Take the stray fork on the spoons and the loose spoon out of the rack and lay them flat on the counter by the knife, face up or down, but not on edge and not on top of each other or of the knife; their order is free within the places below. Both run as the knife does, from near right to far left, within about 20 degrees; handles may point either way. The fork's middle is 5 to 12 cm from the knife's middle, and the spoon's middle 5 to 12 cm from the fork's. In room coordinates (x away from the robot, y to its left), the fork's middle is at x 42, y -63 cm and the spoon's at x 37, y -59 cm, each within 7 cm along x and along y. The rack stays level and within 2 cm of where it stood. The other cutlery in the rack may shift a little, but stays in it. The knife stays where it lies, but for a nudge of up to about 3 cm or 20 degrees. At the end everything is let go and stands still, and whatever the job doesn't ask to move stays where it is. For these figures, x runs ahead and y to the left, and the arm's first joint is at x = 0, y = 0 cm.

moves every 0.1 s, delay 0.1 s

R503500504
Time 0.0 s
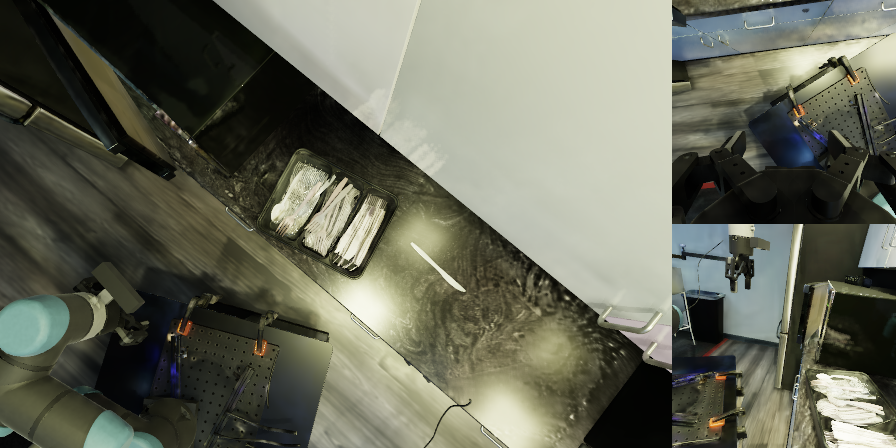C584 R401724235500600501568501427085

R512500515
R526502531500499500500
R540505546500498500500
R554511558499497500500
R565519567499497500500
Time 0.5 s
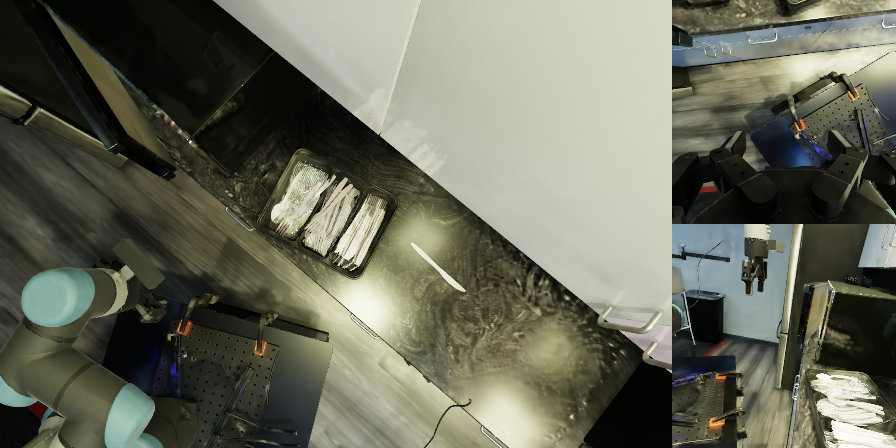C584 R413725250500600501570501429085

R576530573499497500500
R583541573500496500500
R588551570499496500500
R589561565499496500500
R587569557499497500500
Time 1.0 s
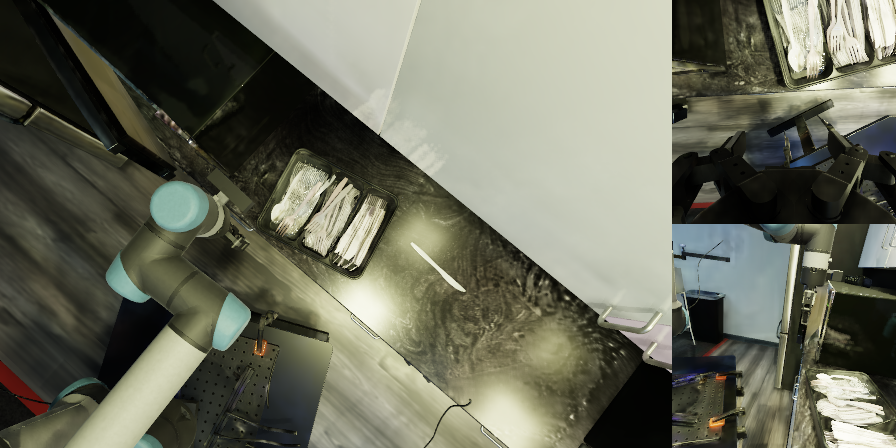C584 R455747286500600501574500433085

R580572547500497500500
R571570536499497501500
R558563527
R543551518
R526533510500499500500
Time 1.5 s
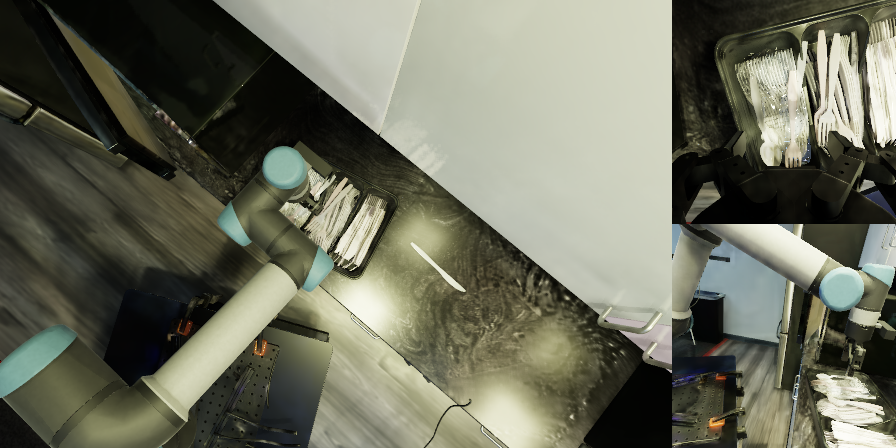C584 R482773300500600500577500436085

R511516503
R503505499
R500502499
R500502499
R500502499
R500502498
R500502499
R499502499
hold
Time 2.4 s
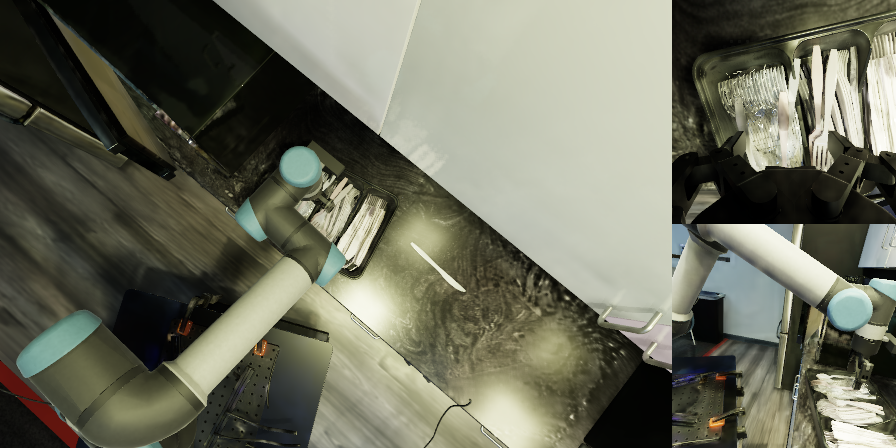C584 R485777301500600500577500436085

hold
hold
hold
R500501500500500500460
R500502500500500500460
R500503500500499500460
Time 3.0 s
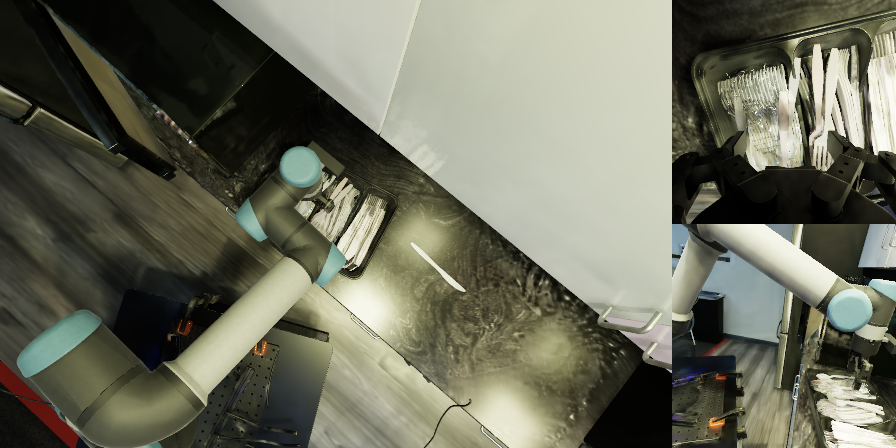C584 R485777301500600500577500436070

R500503501500499500461
R500504501500499500475
R499504501500499500487
R500504501
R500503501
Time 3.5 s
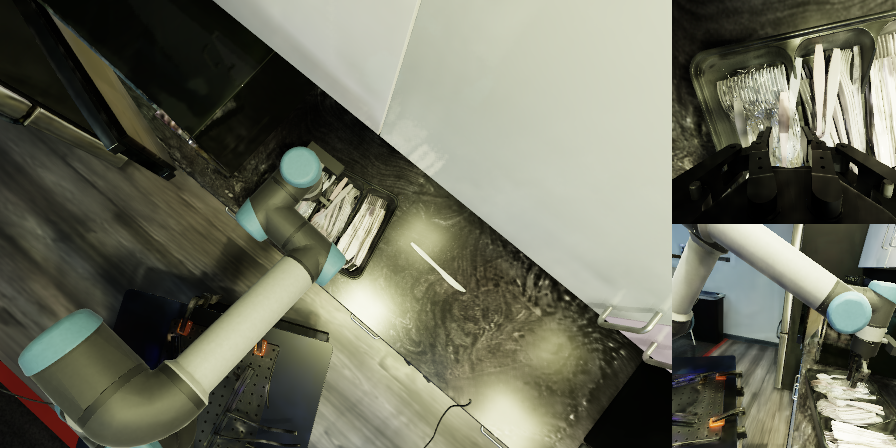C584 R485778301500600500578500438030

R500503501
R499503501
R499503501
R500504501
R500504501500499500500
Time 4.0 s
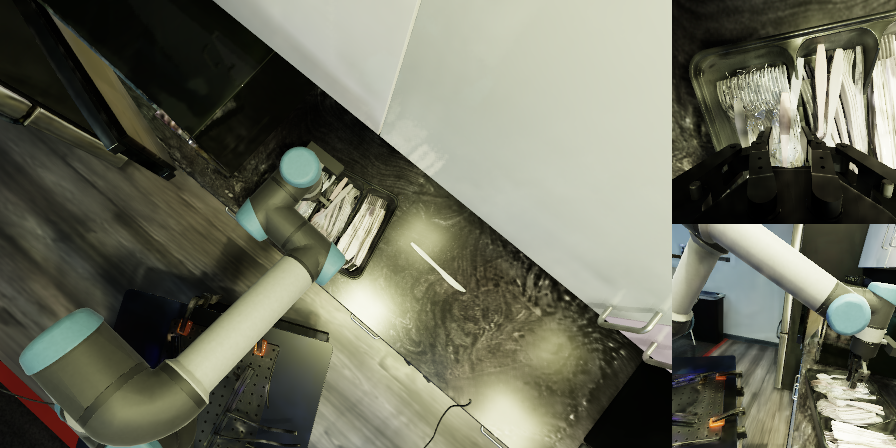C584 R485779302500600500578500438030

R500504501
R499504501
R499503501
R499503500
R500503500
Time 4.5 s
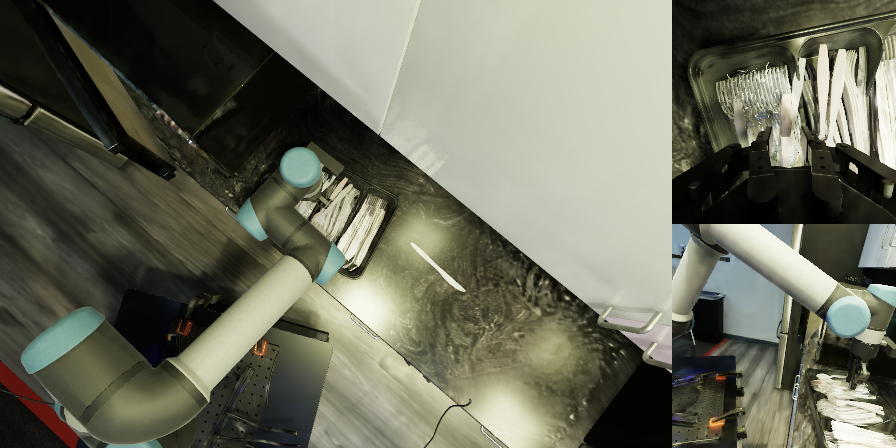C584 R485780302500600500579500438030

R500503500
R500503501
R500503501
R500503500
R500503500
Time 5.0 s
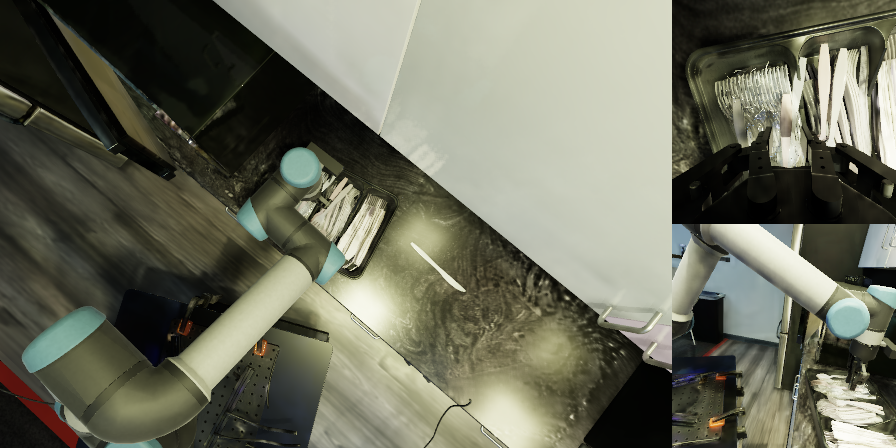C584 R485781302500600500579500438030

R500503500
R500503500
R500503500
R500503500
R500503500
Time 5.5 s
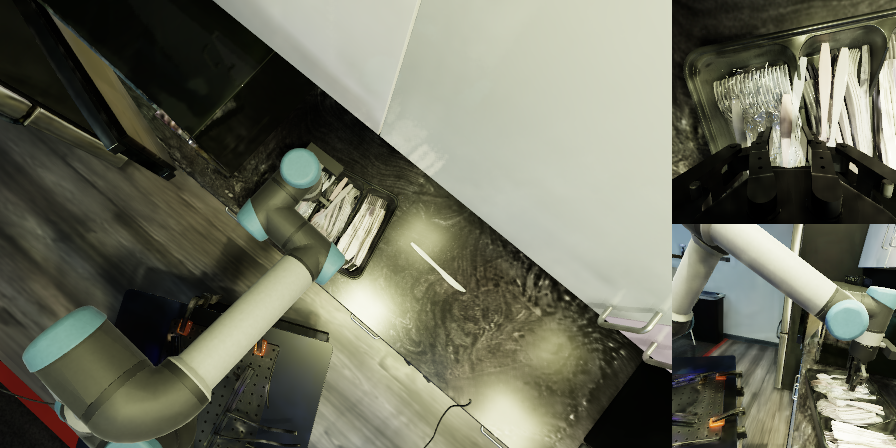C584 R485782302500600500579500438030

R500503500
R500504500
R500504500
R500504500
R500503500
R500504500
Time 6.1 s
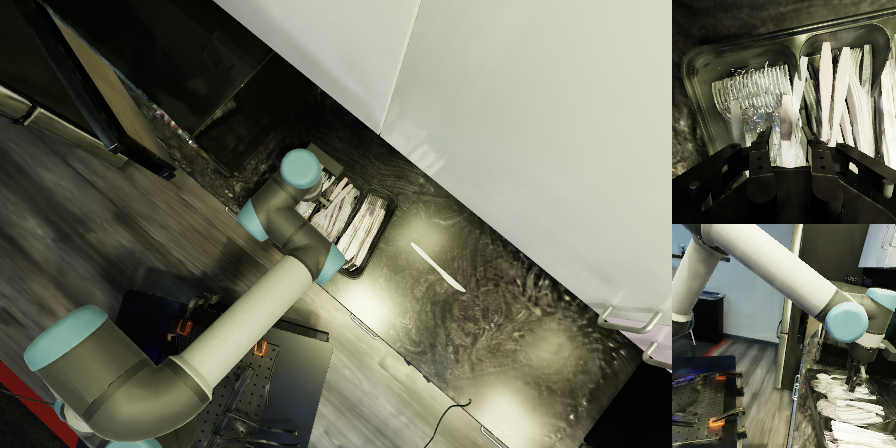C584 R485783302500600500579500438030

R500504500
R500504500
R500503500
R500503500
R500503500
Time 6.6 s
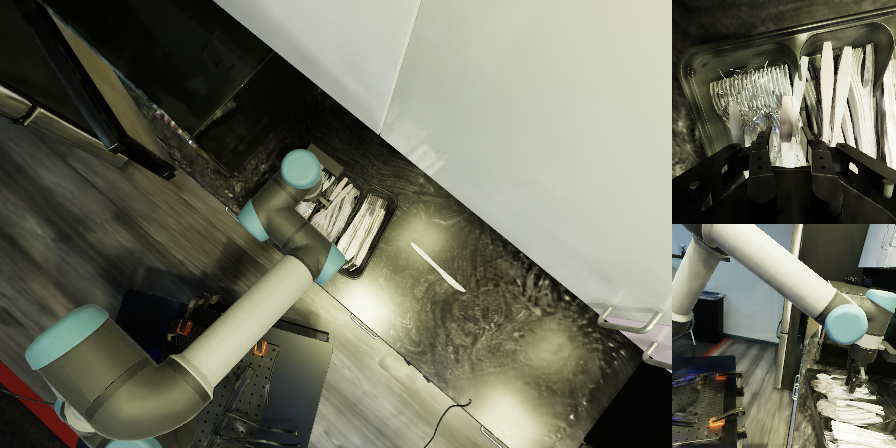C584 R485784302500600500579500438030

R500503500
R500503500
R500502500
R500502500
R500502500
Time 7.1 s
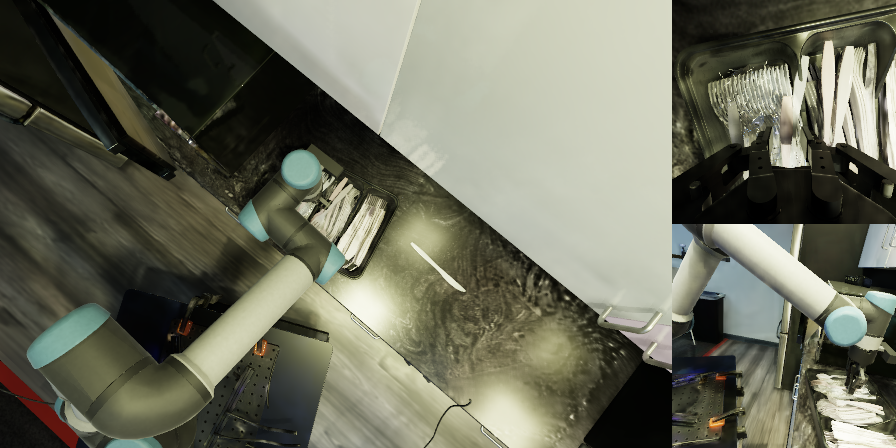C584 R485785302500600500579500438030

R500503500
R500503500
R500500500
hold
hold
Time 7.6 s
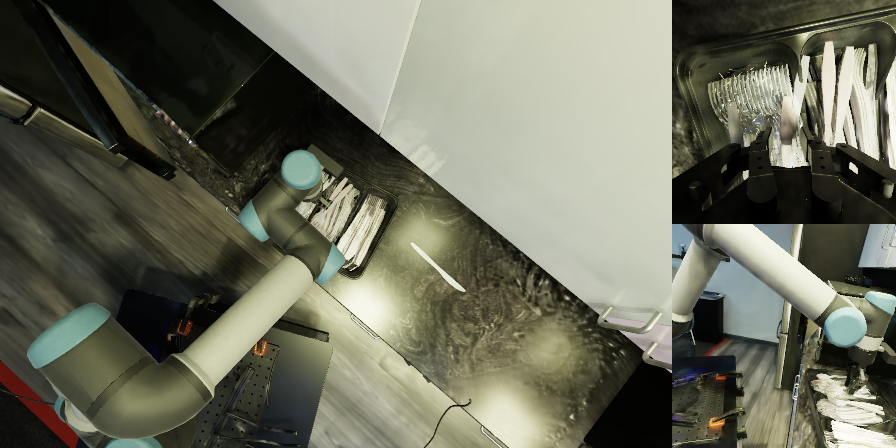C584 R485785302500600500579500438030

hold
R500499500
R500498500
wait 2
R501498501500500500470
R501498501500500500470
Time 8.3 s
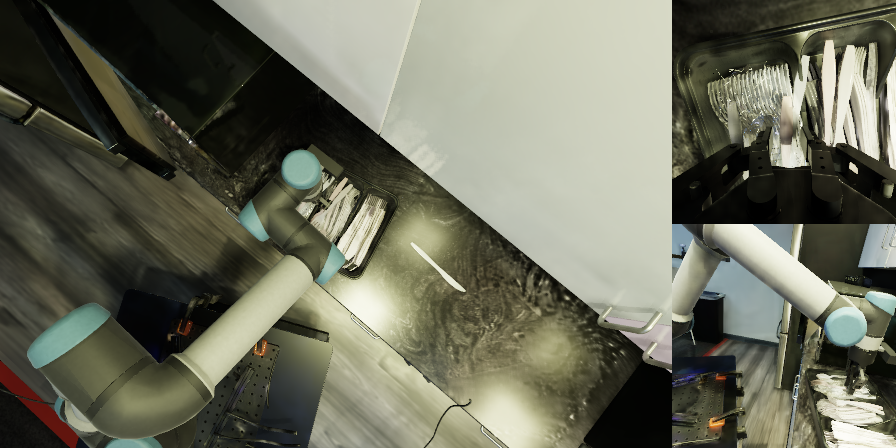C584 R485785302500600500579500438029

R500499500500500500471
R500499500501500499485
R500499500501500500487
R500499500500500500487
R500500500500500500487
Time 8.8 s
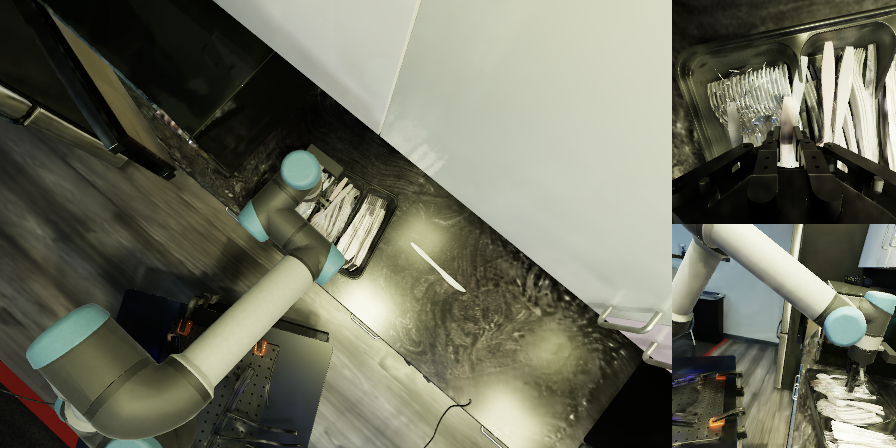C584 R485784302500600500579501438013

hold
hold
hold
hold
R500489500
R500478500
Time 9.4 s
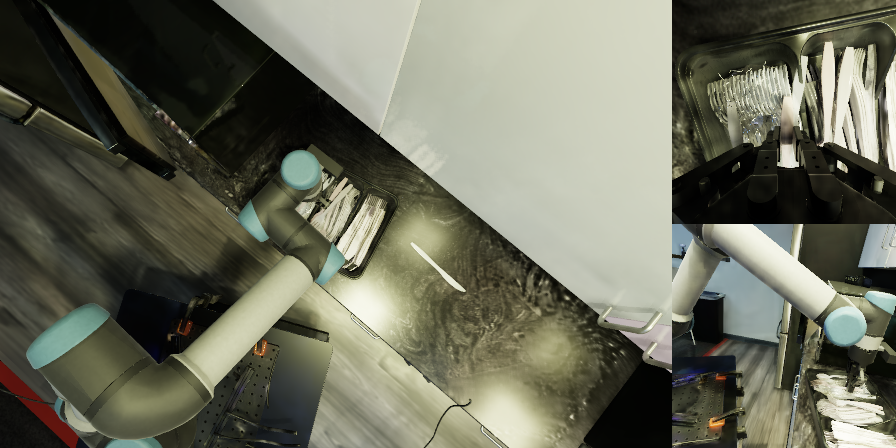C584 R485784302500600500579500438013

R504463497500503500490
R507457495500505500490
R513452490500510500490
R517452488500513499490
R523452483501518499490
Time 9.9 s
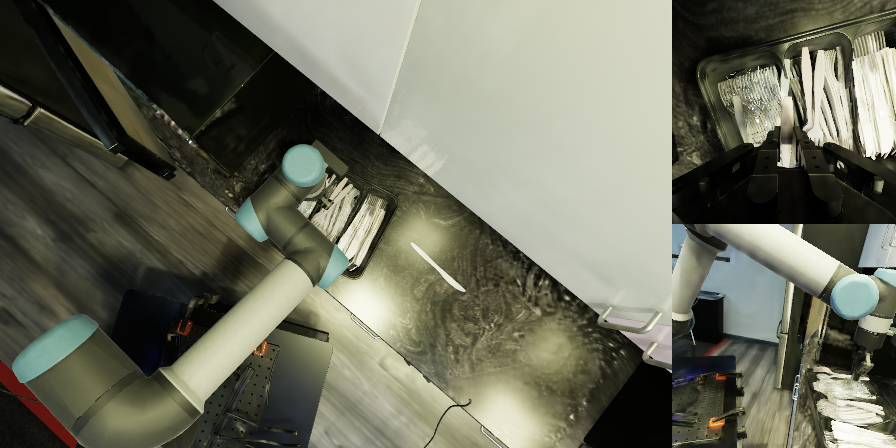C584 R488766299499600500572500430013

R526452480501520499490
R518468486501513500490
R508484495500505500490
R501496501
R501497500
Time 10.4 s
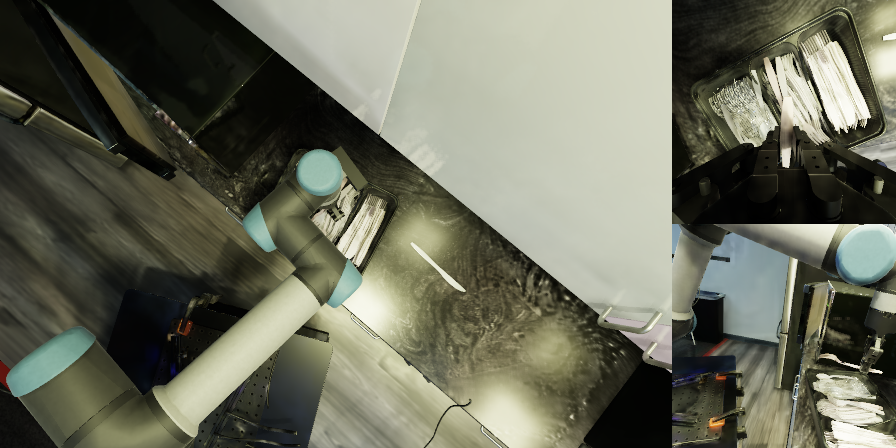C584 R494755294500600500559500419013

R501499500
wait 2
R506501498500503499490
R521505491500510499490
R542513480500521500490
R563521467500531501490
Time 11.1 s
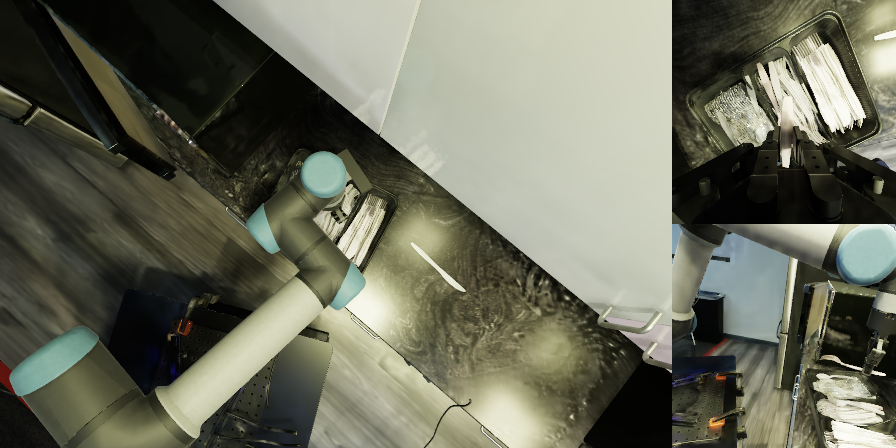C584 R501756291500600500549500413013

R577527455500538500490
R586531444500543500490
R588534434500547500490
R586535427500548500490
R579534424500546500490
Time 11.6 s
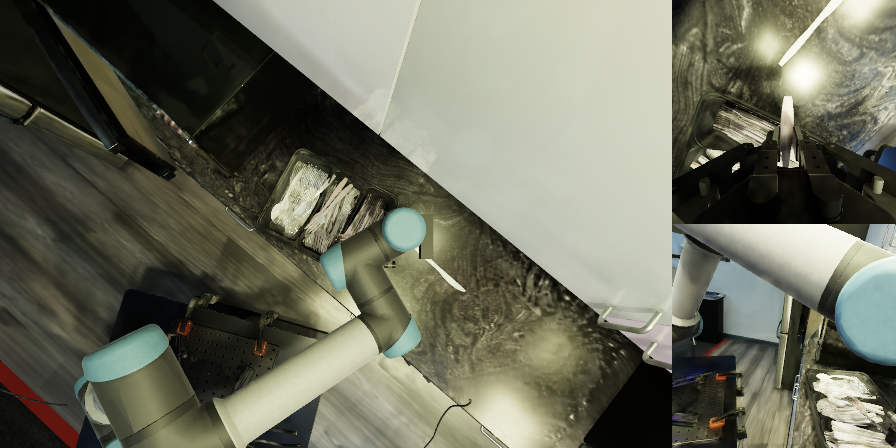C584 R539769264500600500482500402013

R570532426500542500490
R557529433500537500490
R542523446500528500490
R525515466500518500490
R511507485500508500490
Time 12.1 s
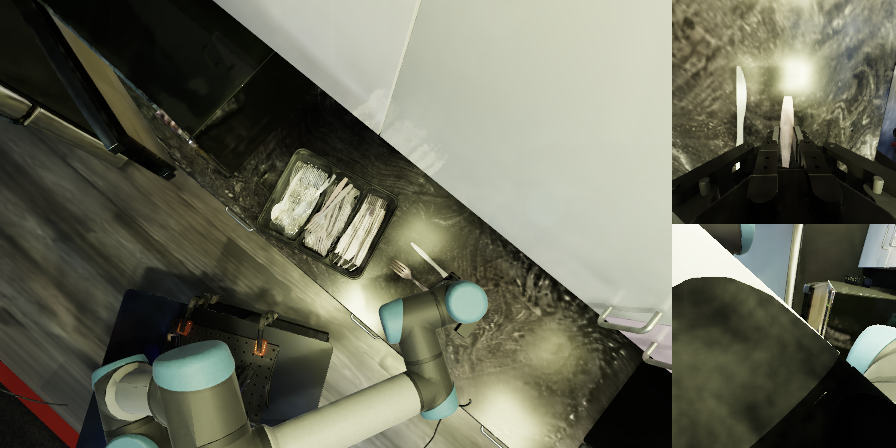C584 R563781236500600500434500425013

R503504497
R501502500
R501502500
R501502500
R501502499
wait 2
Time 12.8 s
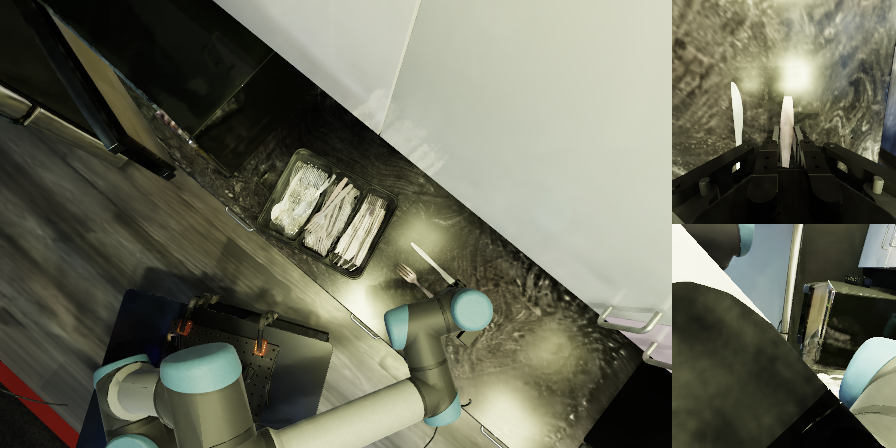C584 R564781236500600500433500426013

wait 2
R500506500
R500512500
R499517500
R499518500
R498517500
R498517500
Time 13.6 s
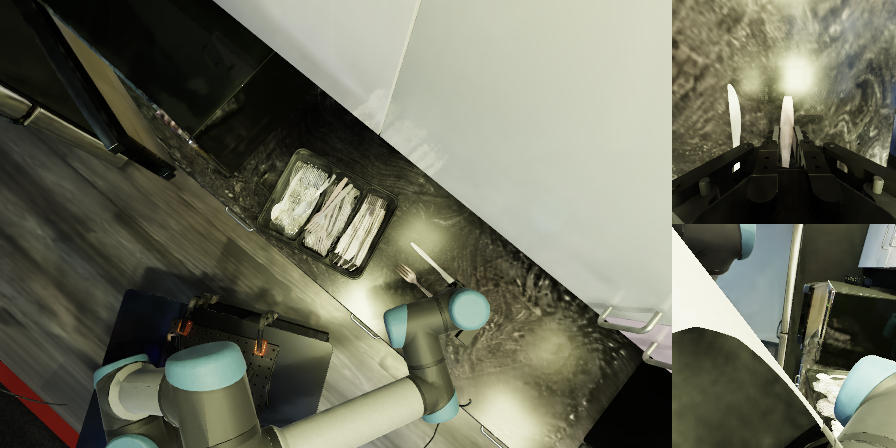C584 R565787236501600500433501426013

R498518500
R498519500
R497519500
R497518500
R497515500
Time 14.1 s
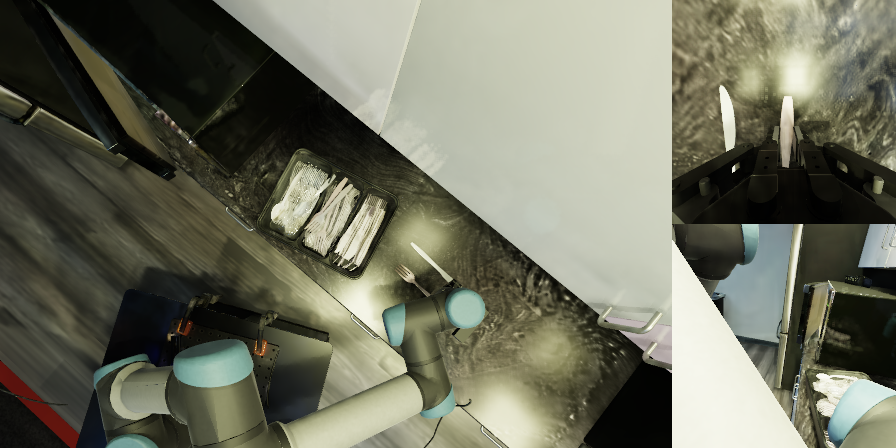C584 R565794236501600500433501426013

R498512500
R497509500
R497507500
R497505500
R497504500
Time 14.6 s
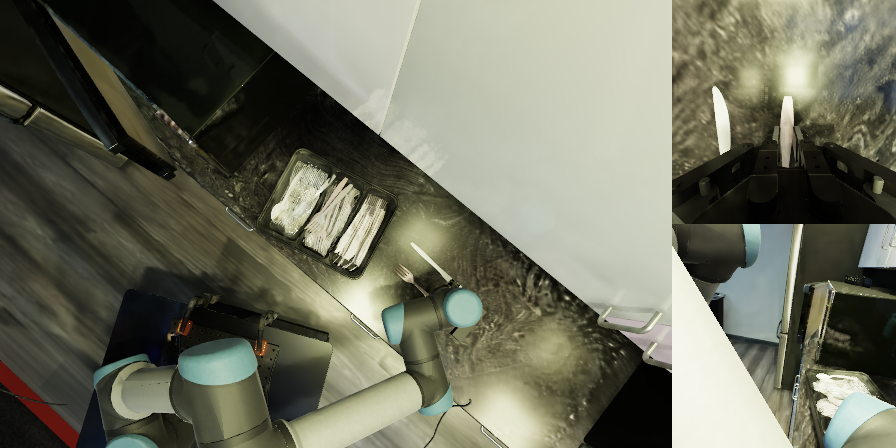C584 R565797236501600500433501426013

R497503500500499501517
R497502500500499501517
R498500500500499501517
R499498500500500500509
R500487500
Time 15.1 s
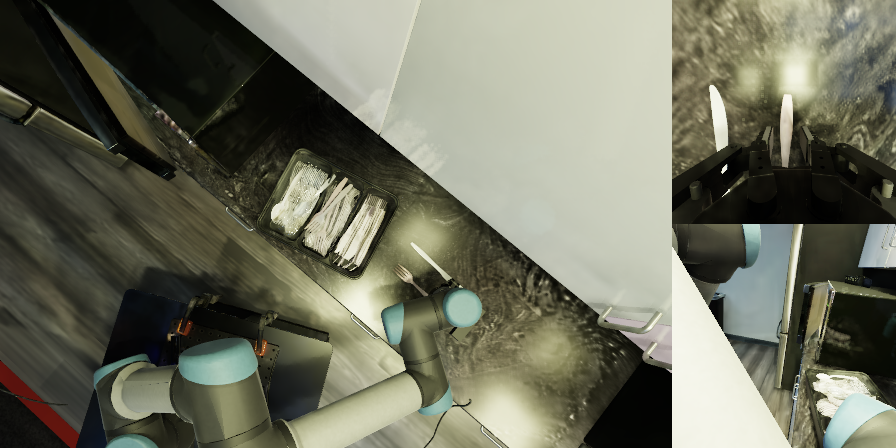C584 R564797236500600500434500425030

R500476500
R494459505500496500500
R488449510500492500500
R479441518500485500500
R474441522501481499500
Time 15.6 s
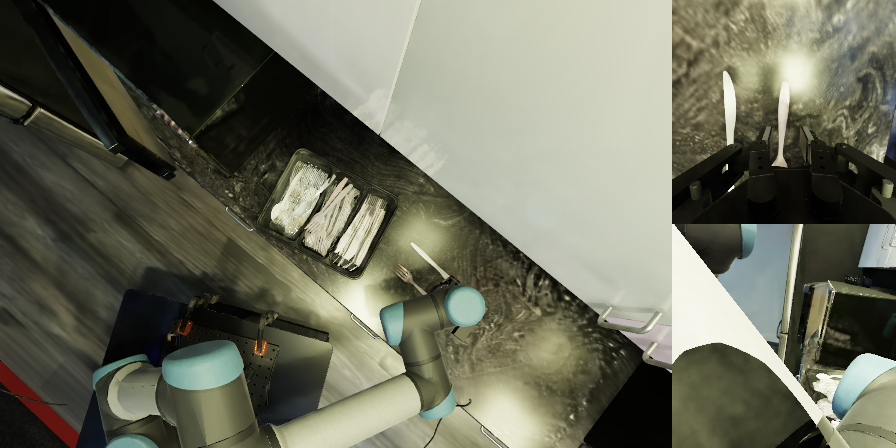C584 R560782238499600499440499420030

R482460516501486499500
R493480507501494499500
R500495501
R500496501
R500496501
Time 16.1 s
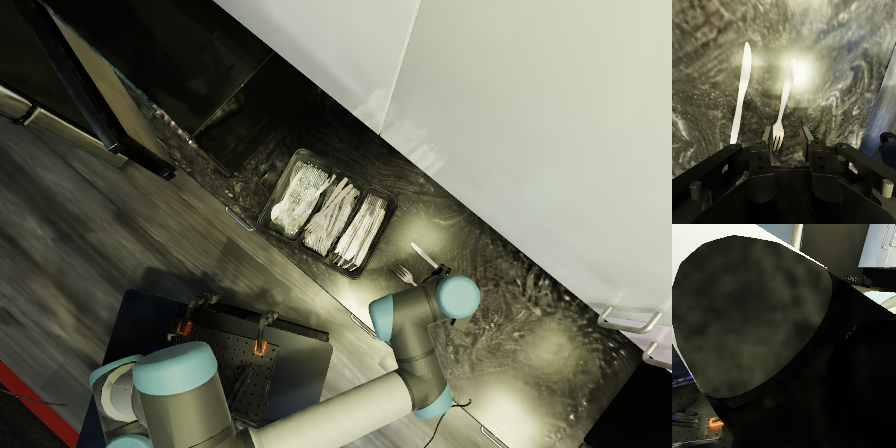C584 R555773242499600500450500413030

R501496501
R500497501
R500497500
hold
hold
hold
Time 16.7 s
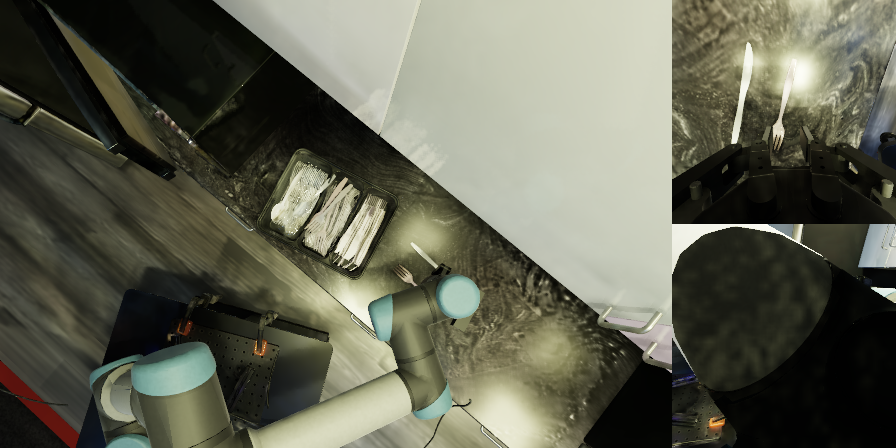C584 R555772243500600500450500413030

hold
R498500504500498500500
R489501515500492500500
R477502531500484500500
R464504547500475500500
R452505559500468500500
R440506566500462500500
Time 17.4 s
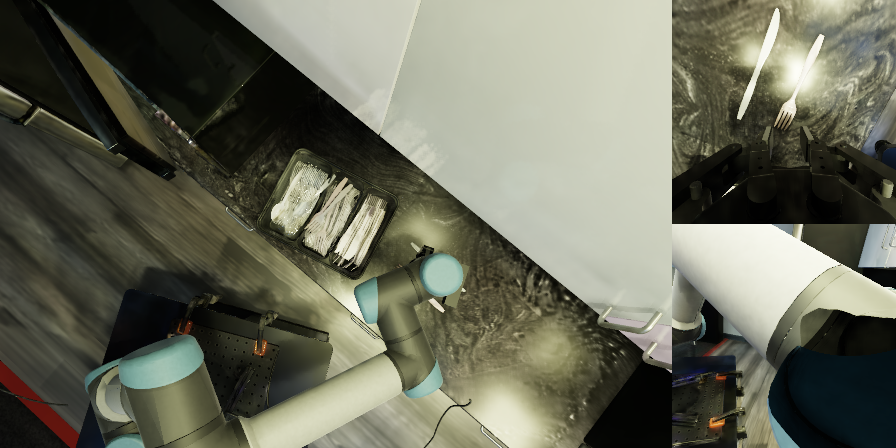C584 R543773258500600500477500403030

R430506569500459500500
R422506569500456500500
R417506566500455500500
R414507561500454499500
R415507554500456499500
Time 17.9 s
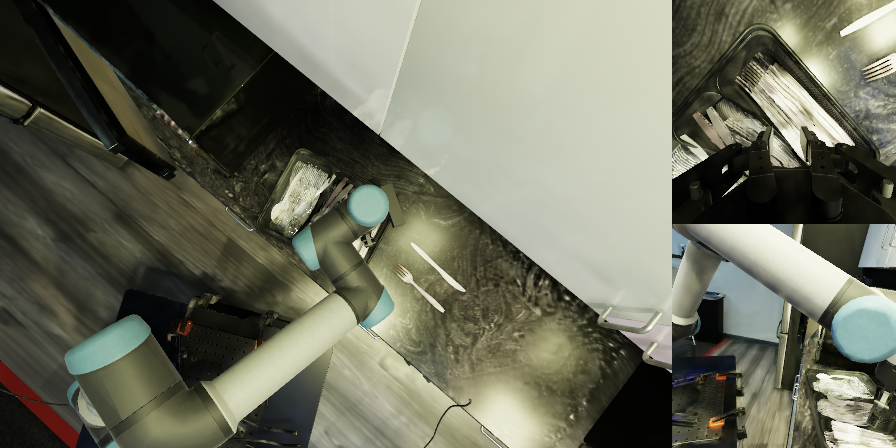C584 R508776289500600500545500411030

R419506546500459500500
R427505537500464500500
R438505528500470500500
R452504520500478500500
R470503511500486500500
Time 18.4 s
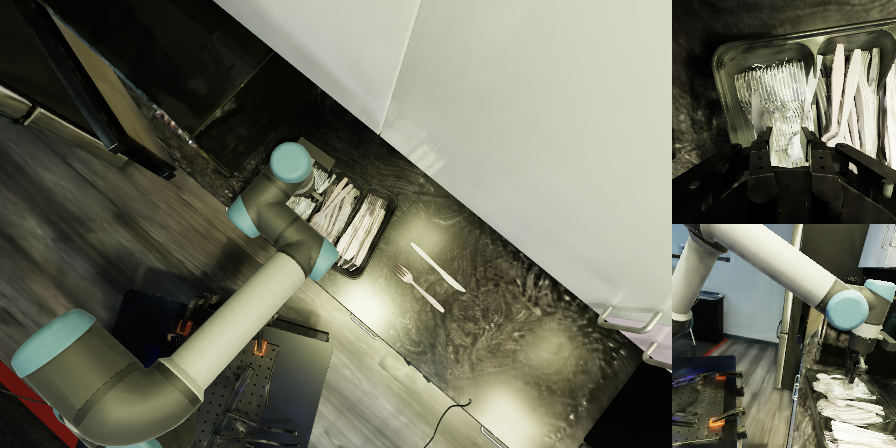C584 R475778306500600500586500449030

R486501504500494500500
R496501500
hold
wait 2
R500506501
R499512501
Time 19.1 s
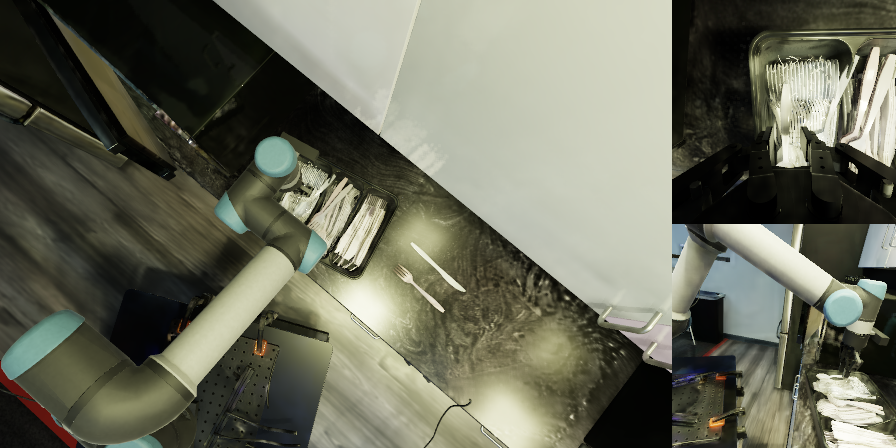C584 R473778306500600500588500452030

R499516501
R499517500499501500500
R500514500
R499511499
R499507499
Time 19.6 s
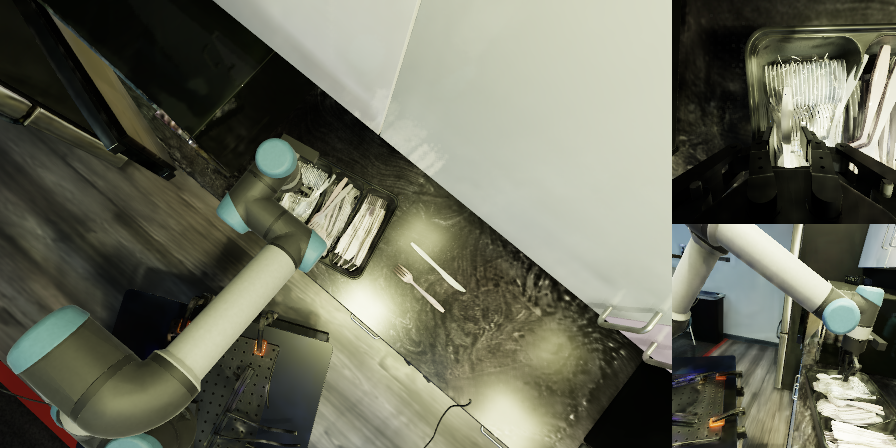C584 R473783307500600500587500451030

R499505499
R500504500500500500470
R500504500500500500470
R500503500500500500472
R499502499500500501486
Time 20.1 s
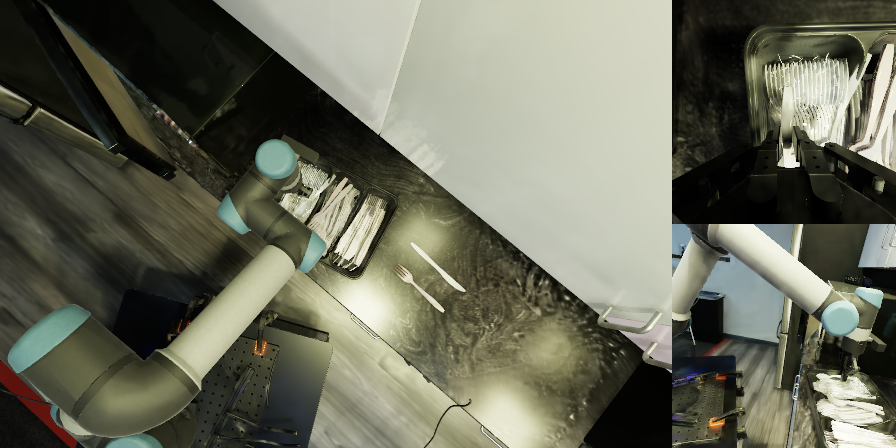C584 R473784307500600500587500451011

R499502499500500501490
R500502499500500500490
R500502499499500500490
hold
R499502499
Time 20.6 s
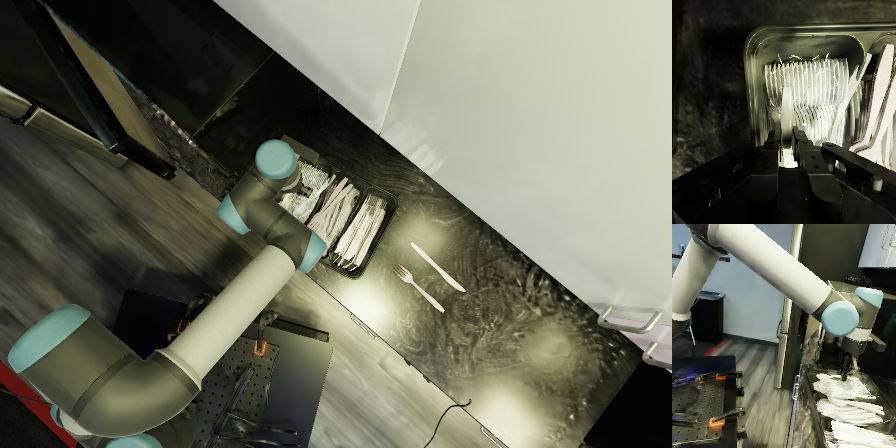C584 R473784307500600500587500451011

hold
hold
R499491499
R499480499
R503463496500503500490
R507454494501506500490
